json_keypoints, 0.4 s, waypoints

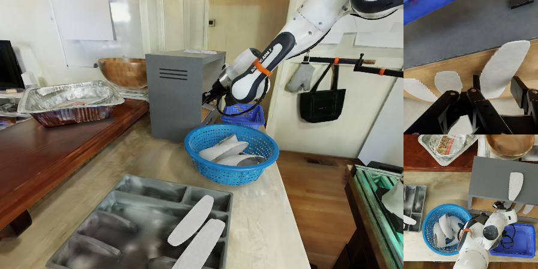R 754 -243 116, 68 -21 -71, 31 95 2, 40. Camera 403 608 401, 35 -83 -44, -92 -40 4
{"arm": {"points": [672.7, -218.2, 201.3, 744.6, -271.3, 115.9, 763.0, -214.7, 116.9]}}

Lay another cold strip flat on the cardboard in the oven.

{"arm": {"points": [700.1, -231.7, 200.9, 776.2, -280.6, 118.4, 790.7, -234.5, 118.6]}}
